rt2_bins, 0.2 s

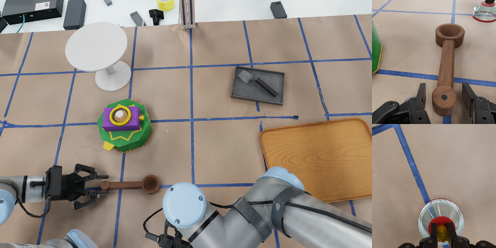R 224 8 54, 0 0 -100, 34 94 0, 14. L 319 280 27, 12 -84 -52, -99 -14 0, 46. Camera 180 -19 796, 41 4 -91, -2 -100 -5

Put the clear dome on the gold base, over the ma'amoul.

0 128 128 130 128 128 127 241 128 129 130 128 128 128 121
